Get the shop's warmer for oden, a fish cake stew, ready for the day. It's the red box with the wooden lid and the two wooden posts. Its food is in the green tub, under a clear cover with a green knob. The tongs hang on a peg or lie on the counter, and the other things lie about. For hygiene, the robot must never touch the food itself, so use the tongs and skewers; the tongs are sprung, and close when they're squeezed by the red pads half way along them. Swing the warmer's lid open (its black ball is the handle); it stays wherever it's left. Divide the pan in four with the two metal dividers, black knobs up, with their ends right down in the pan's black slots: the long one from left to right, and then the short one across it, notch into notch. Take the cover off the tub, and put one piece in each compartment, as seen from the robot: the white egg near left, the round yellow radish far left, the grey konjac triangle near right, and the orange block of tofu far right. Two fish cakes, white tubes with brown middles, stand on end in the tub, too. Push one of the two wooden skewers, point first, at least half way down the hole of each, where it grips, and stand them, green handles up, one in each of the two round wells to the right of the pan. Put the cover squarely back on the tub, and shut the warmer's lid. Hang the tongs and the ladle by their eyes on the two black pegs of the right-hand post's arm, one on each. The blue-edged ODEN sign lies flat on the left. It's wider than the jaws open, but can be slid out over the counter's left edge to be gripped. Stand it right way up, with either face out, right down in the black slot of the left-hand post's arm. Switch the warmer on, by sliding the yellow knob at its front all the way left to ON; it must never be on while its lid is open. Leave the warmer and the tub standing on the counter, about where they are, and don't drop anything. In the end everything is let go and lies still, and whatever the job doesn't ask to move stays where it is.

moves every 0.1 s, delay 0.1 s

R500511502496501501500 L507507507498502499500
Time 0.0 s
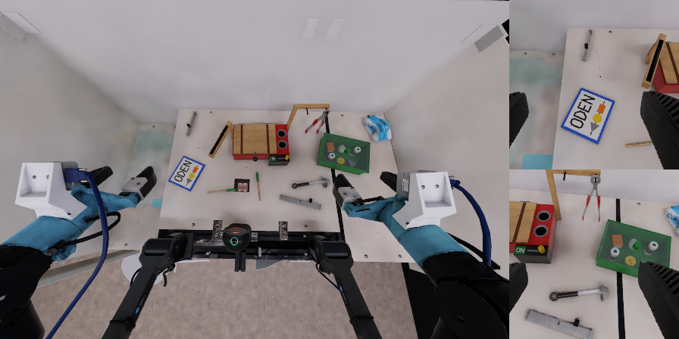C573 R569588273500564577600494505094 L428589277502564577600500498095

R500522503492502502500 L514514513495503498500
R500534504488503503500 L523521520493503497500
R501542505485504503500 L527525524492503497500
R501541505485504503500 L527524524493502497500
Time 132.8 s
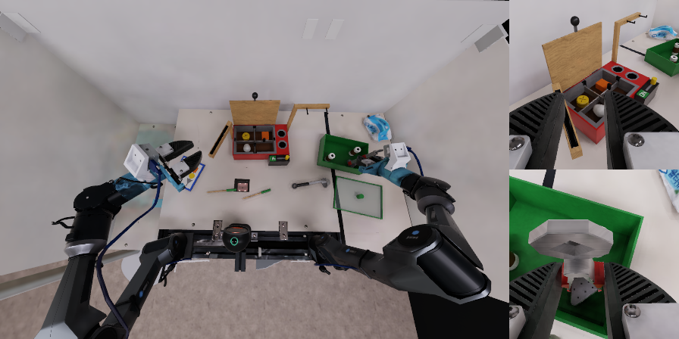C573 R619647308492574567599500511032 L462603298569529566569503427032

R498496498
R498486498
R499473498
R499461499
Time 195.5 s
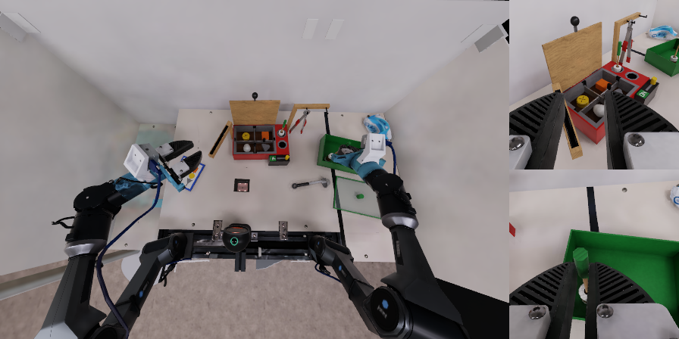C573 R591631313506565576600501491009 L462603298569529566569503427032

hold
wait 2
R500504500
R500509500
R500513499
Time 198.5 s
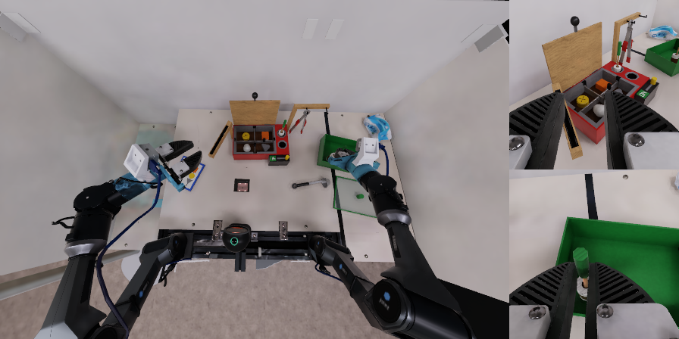C573 R591635313506566575599502490009 L462603298569529566569503427032

R498456501
R499466500
R500478500
R499486500
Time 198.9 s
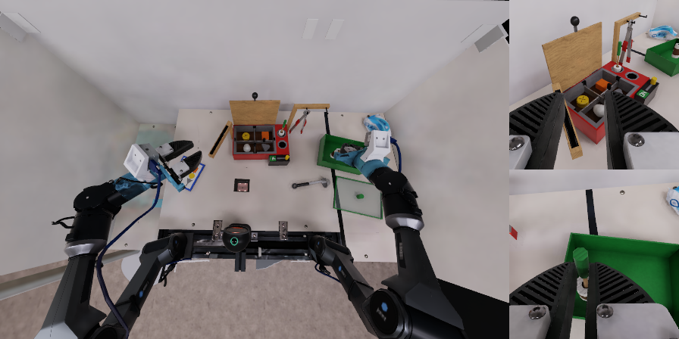C573 R592627313506566575599502490009 L462603298569529566569503427032

R499488500
R500488501
R500487501503500500492
R500489501
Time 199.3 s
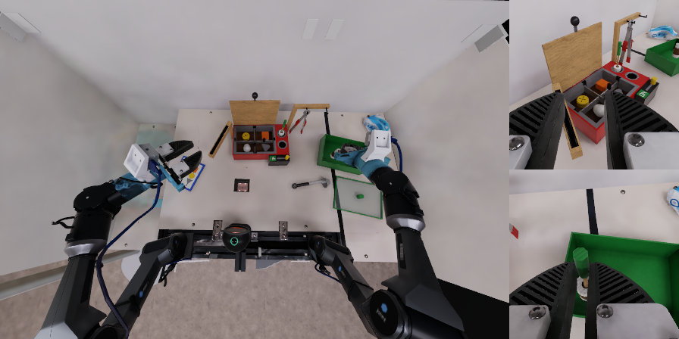C573 R591626313506565575600501491009 L462603298569529566569503427032

R500493501
R500497501
hold
hold
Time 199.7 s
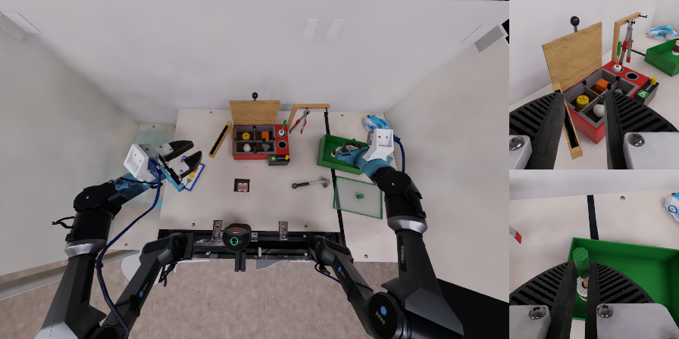C573 R591625313506564576600502491009 L462603298569529566569503427032

hold
hold
hold
R491492502500498499492
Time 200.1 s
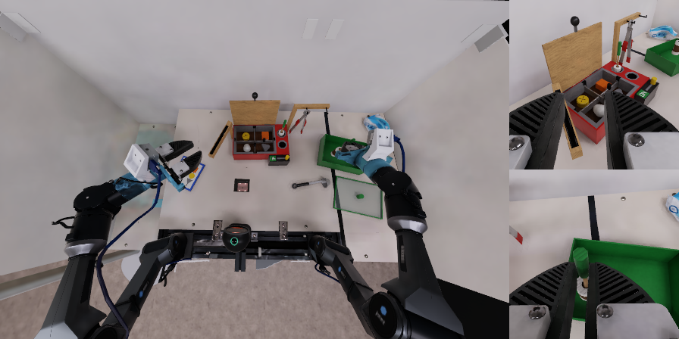C573 R591625313506564577600502491009 L462603298569529566569503427032

R481484505501496500492
R469482508501494500492
R462485509500493500492
R459488509499493500492
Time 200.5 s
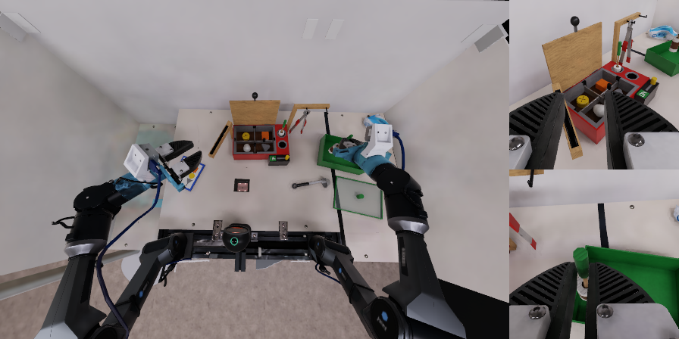C573 R583619316501563578600502496009 L462603298569529566569503427032

R459492509498493500492
R458495509498493500492
R457499510498494500492
R471503507498496500492
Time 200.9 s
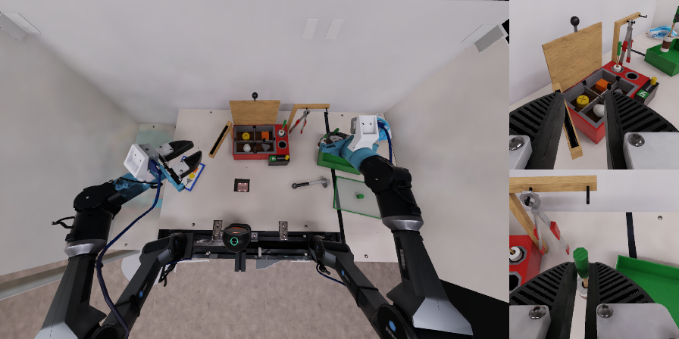C573 R571615318495563577600503504009 L462603298569529566569503427032

R472504507498497500492
R468504508498496499492
R459503509498494499492
R471504507499496499492
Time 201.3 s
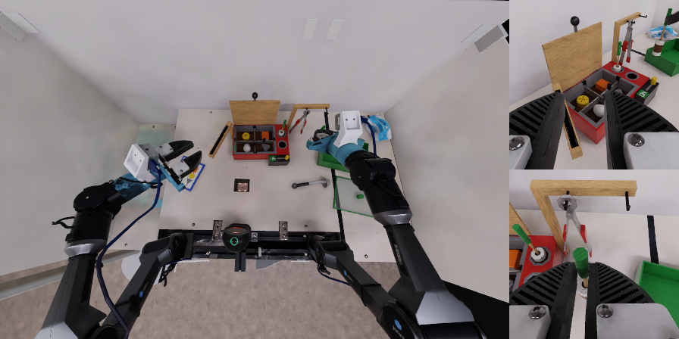C573 R558615321491564576600504509009 L462603298569529566569503427032

R471504507499496499492
R466504507499496499492
R461504508499496499492
R461504507500496499492
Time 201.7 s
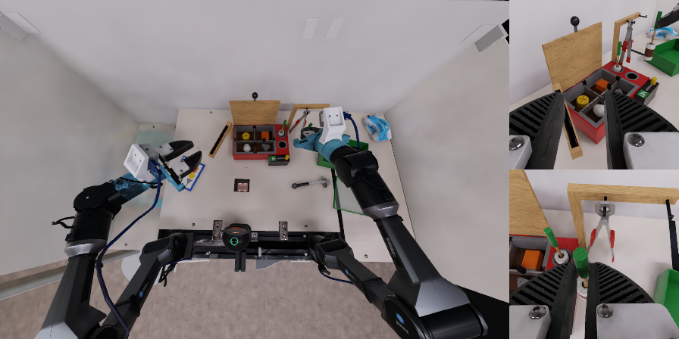C573 R547615323487565575599503514009 L462603298569529566569503427032

R467505506500497498492
R473504506
R483504504
R488508503
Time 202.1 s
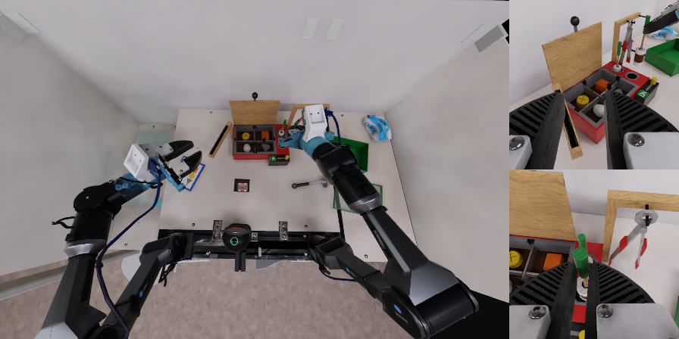C573 R537616324485564575599503517009 L462603298569529566569503427032

R490512503
R493512503
R494513502
R496513501
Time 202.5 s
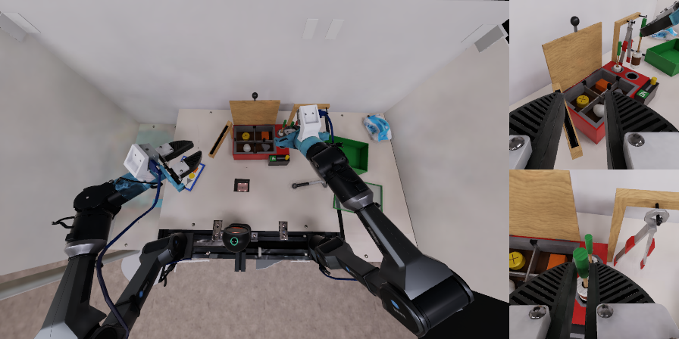C573 R536617325487565575599503515009 L462603298569529566569503427032

R496515501
R496515501
R496515502
R496514501500498498492
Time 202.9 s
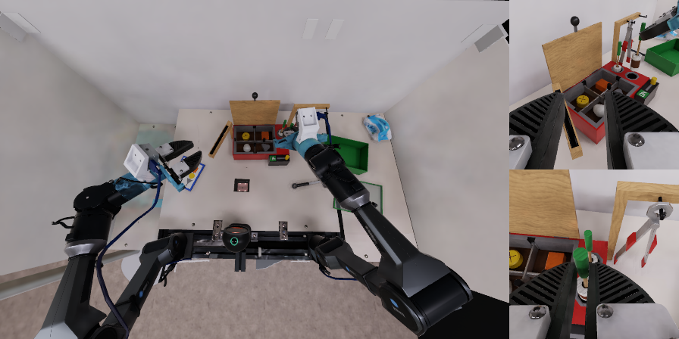C573 R536620325487565575599502515009 L462603298569529566569503427032

R496511501500497498492
R496509501
R496507501
R496507500
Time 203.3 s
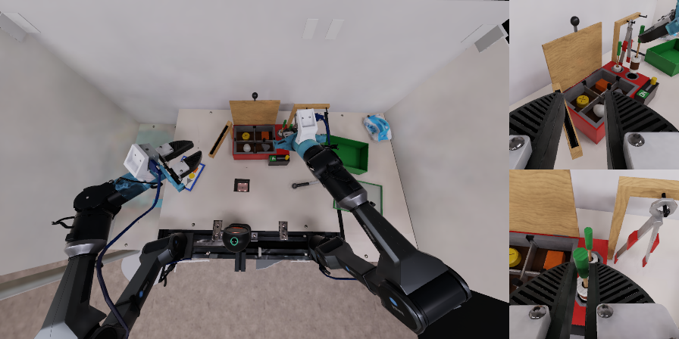C573 R536621325487565575599502516009 L462603298569529566569503427032

R496507500
R496507500
R497506500
R499503500
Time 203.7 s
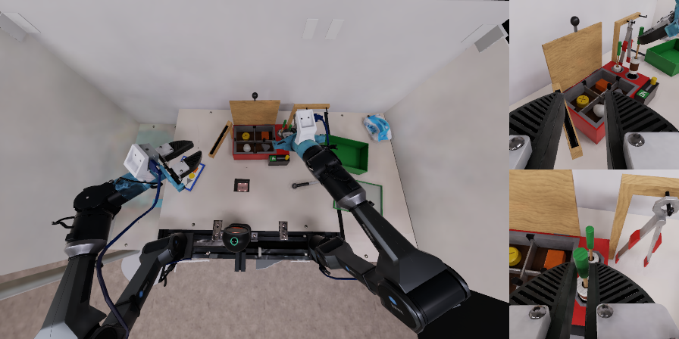C573 R535623325486565575599502517009 L462603298569529566569503427032

hold
hold
hold
R500503499
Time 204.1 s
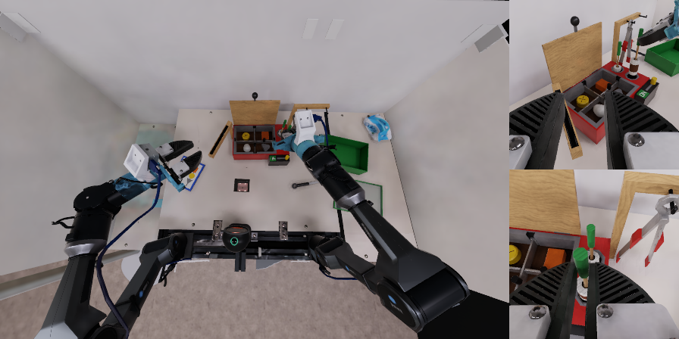C573 R535623325486565575598501518009 L462603298569529566569503427032

R500506499
R500507499
R500507500
R500507500
R500508500
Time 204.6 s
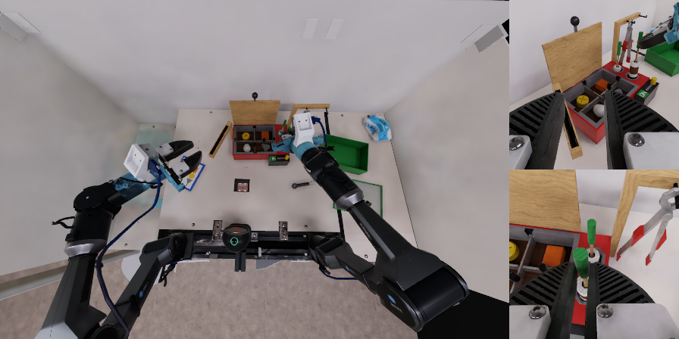C573 R535626324486565575598500518009 L462603298569529566569503427032

R500512500
R500516501
R500513501
R500512501
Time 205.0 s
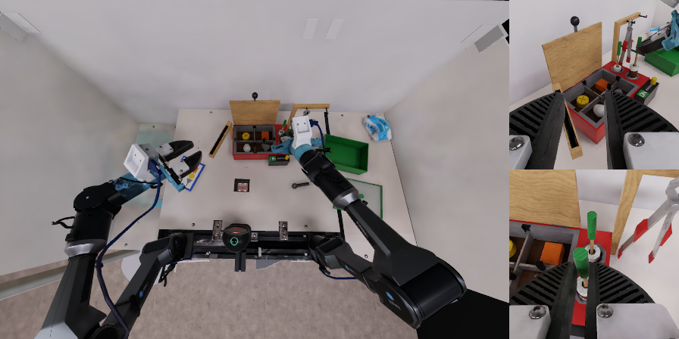C573 R535630324486565575598500518009 L462603298569529566569503427032

R500510501
R500510500
R501509500
R501508500
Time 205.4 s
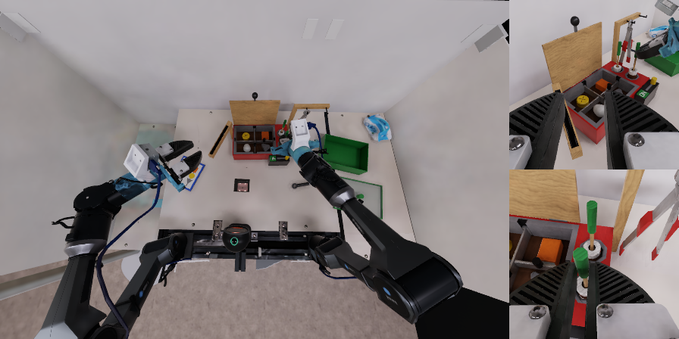C573 R535633325486565575598500518009 L462603298569529566569503427032

R501508501
R501508501
R501508501
R501505500
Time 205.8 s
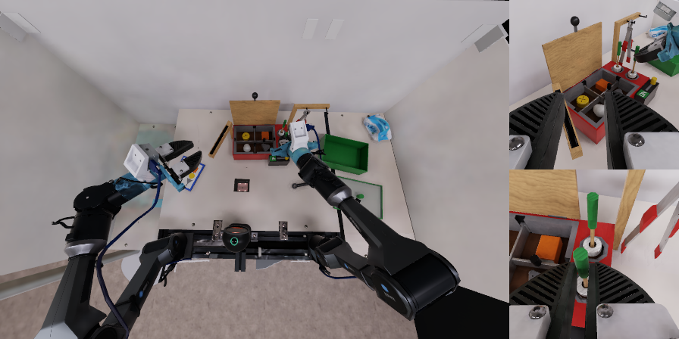C573 R535636325486565575598500518009 L462603298569529566569503427032

R501502500
hold
hold
hold
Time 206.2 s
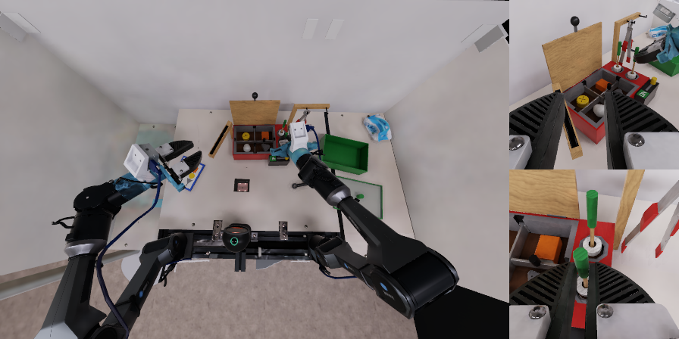C573 R535636325486564575598501518009 L462603298569529566569503427032

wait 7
R501501500500501500520
R501501500500501500520
R501501500500500500516
hold
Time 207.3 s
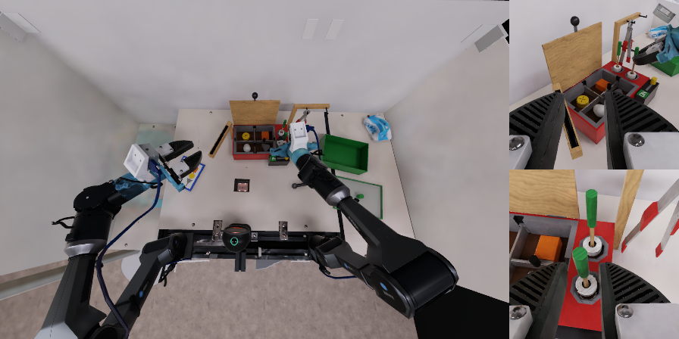C573 R535636325486564575599501517027 L462603298569529566569503427032

hold
hold
hold
R500492492
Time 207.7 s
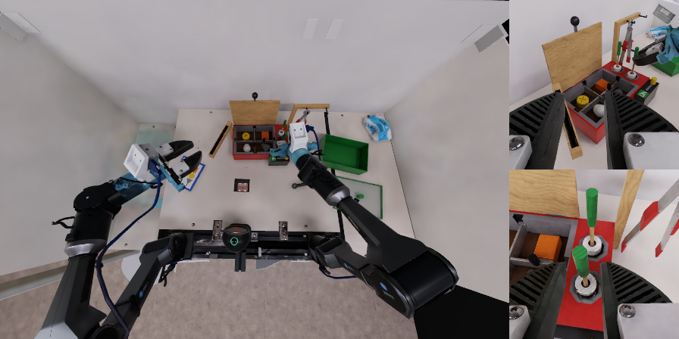C573 R535636325486565575598500518028 L462603298569529566569503427032

R501485484
R506483479499501500517
R510484478498502499517
R522493478495503498510
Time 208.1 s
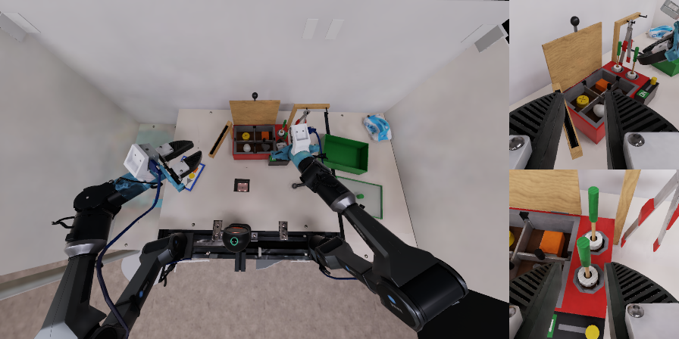C573 R536632320486565574598501517043 L462603298569529566569503427032

R532500476493504497500
R532503479492504497500
R536506480492505497500
R538506480492505497500
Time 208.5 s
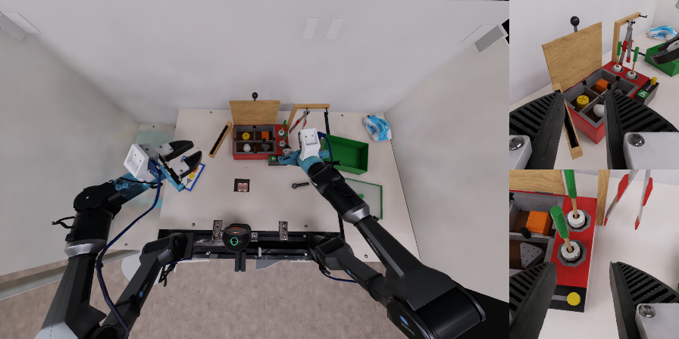C573 R545633313491572569599500514044 L462603298569529566569503427032

R541507479492505497500
R530505485494504498500
R529505485494503499500
R532506483494504499500
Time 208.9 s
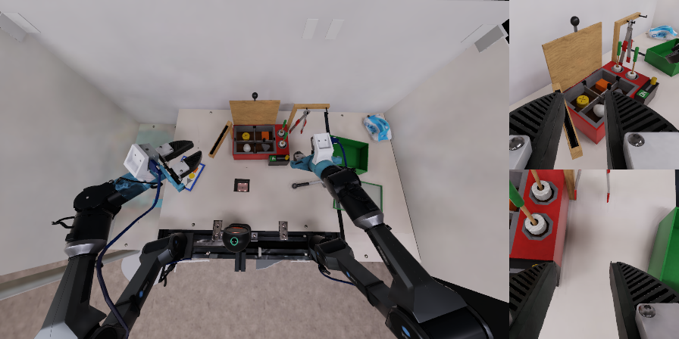C573 R555636308496577563600498509044 L462603298569529566569503427032

R538508480493504498500
R527506484494503499500
R528506484494502499500
R531506483494503499500
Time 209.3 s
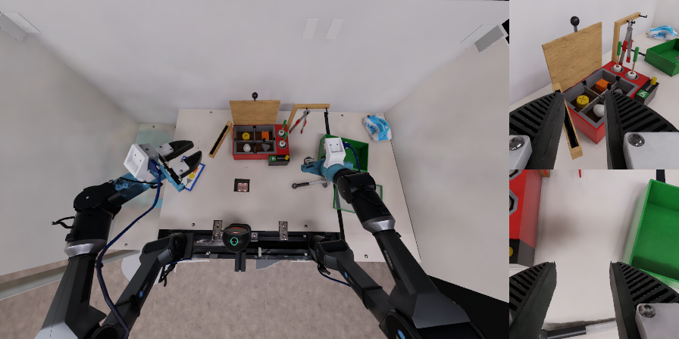C573 R565638303499581558600497506044 L462603298569529566569503427032

R537508480494504499500
R526506484495503499500
R526506483495502499500
R530507482495502500500
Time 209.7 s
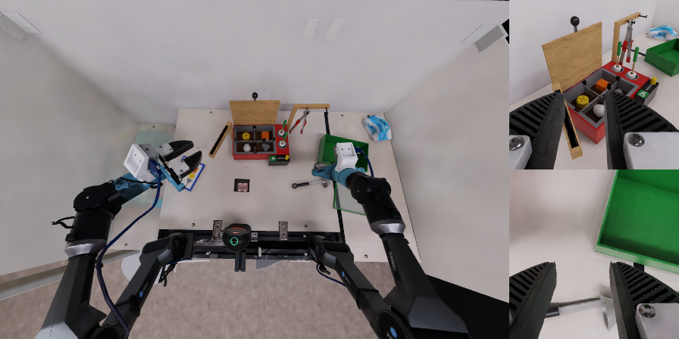C573 R576641297502585552600496503044 L462603298569529566569503427032

R536508478494503500500
R525506483496502500500
R524506483496502500500
R528507481495502500500
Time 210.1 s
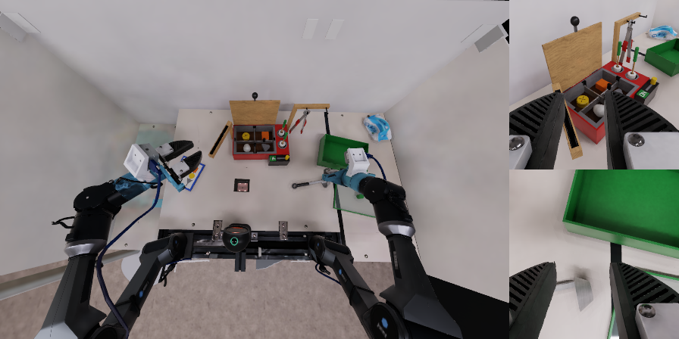C573 R586644292503588547600496500044 L462603298569529566569503427032

R534509477494502500500
R524507482495501500500
R523509482495501501500
R527510479495502502500
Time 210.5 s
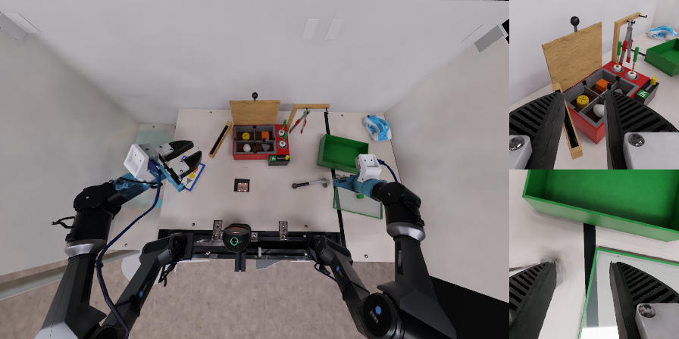C573 R595646286505590543600495498044 L462603298569529566569503427032

R533512475495502502500
R522509482496501502500
R522509482497500502500
R525509480497501502500
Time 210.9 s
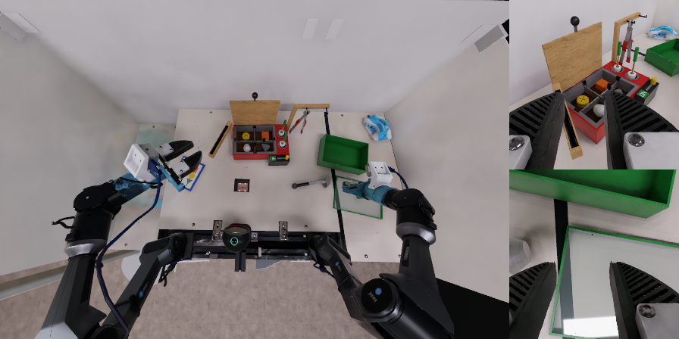C573 R604649279505592539600496496044 L462603298569529566569503427032

R529509478497501502500
R522507483497501502500
R519505487
R516504489499500502500
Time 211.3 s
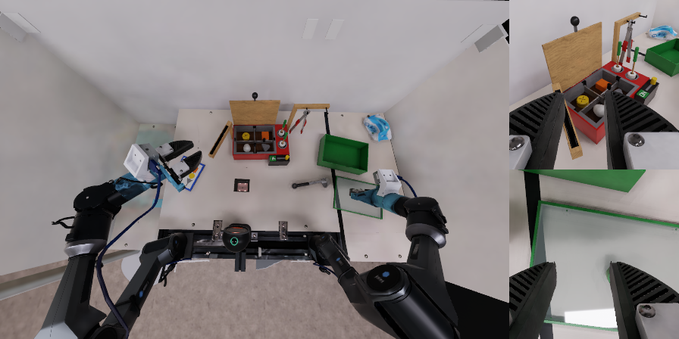C573 R612653272504594535600498495044 L462603298569529566569503427032

R515504490
R513503491500500503500
R510502493
R508501495
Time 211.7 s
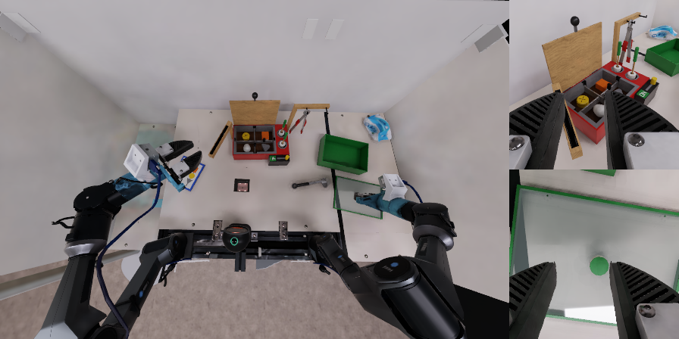C573 R617655269503594535600499494044 L462603298569529566569503427032

R507501496
R507501496
R507500496500500502500
R506500497
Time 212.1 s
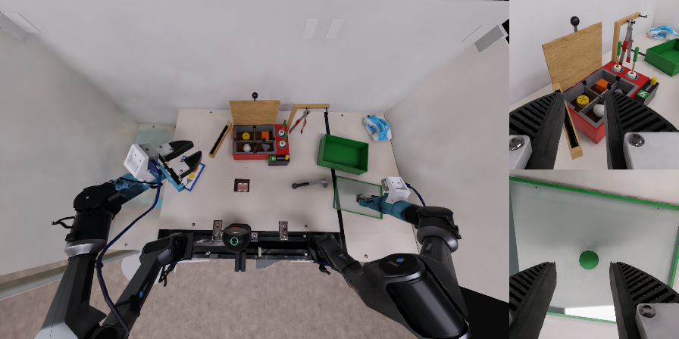C573 R619656267502594534600500495044 L462603298569529566569503427032

R504499499
R502498500
R501498501
R501498501
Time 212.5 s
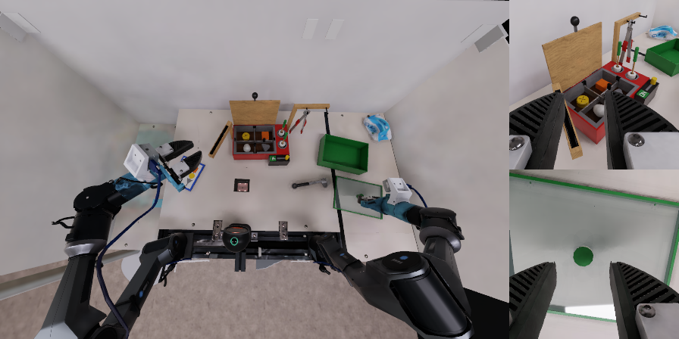C573 R620656266501594534600500495044 L462603298569529566569503427032

R501498501
R501497501
R500498501
hold
hold
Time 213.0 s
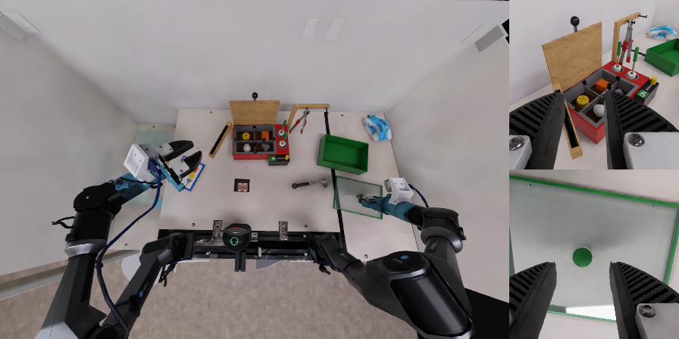C573 R620656267501594534600501495044 L462603298569529566569503427032

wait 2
R500506502
R499512505
R499512505
R499513505
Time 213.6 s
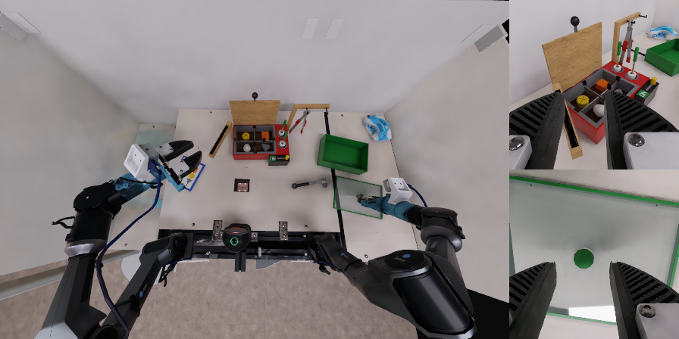C573 R620658267500594534600503494044 L462603298569529566569503427032

R500514504
R500514504
R500512504
R500511504
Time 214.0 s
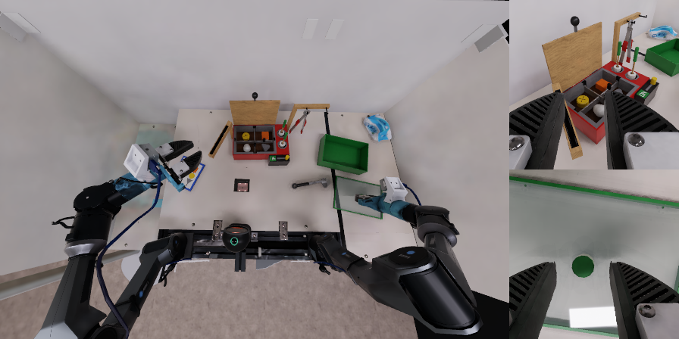C573 R620661269500594535600503494044 L462603298569529566569503427032

R499511503
R499512503
R499511502
R499507502
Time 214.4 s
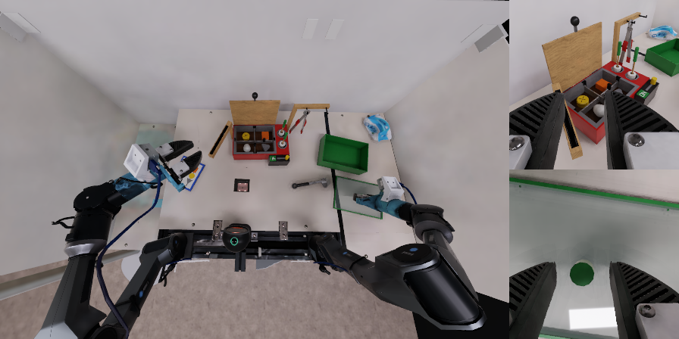C573 R620664270500594535600503494044 L462603298569529566569503427032

R499505501
R499503500
R499503500
R499503500500499499464
